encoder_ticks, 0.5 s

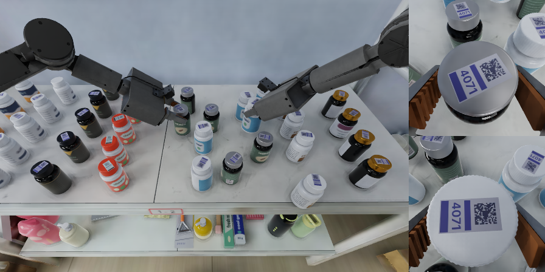R joints 30 60 -76 98 59 2, 577 -130 117, 45 46 -77, 71 -70 0, 50. L joints -26 71 -60 -130 58 46, 583 68 95, 15 -76 -64, -98 -19 0, 48. Base. Head 0 49. Camera 185 1 453, 66 0 -75, 1 -100 0
2384,2735,1185,3164,2716,2068,50,1748,2857,1365,573,2709,2568,48,0,0,2048,2048,2604

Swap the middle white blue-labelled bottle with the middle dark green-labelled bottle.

2476,2808,1379,3281,2808,1939,37,1677,2877,1407,538,2763,2545,37,0,0,2048,2048,2602
